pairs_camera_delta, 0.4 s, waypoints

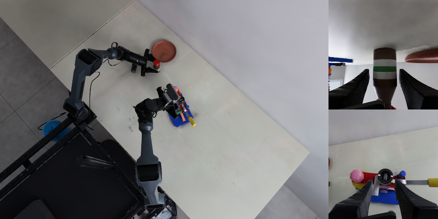R 58 -43 1164, 62 -16 77, 50 84 -23, 42. L -48 -247 1409, 86 25 45, 14 -95 27, 55. Camera 1337, 0 -27 -96

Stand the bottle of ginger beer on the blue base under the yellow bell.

R: position x=+0 y=+0 z=+0 rotation rx=-0.3 ry=+0.0 rz=+0.8 grip=-1 | L: rotation rx=+0.2 ry=+0.2 rz=-0.2 grip=-55
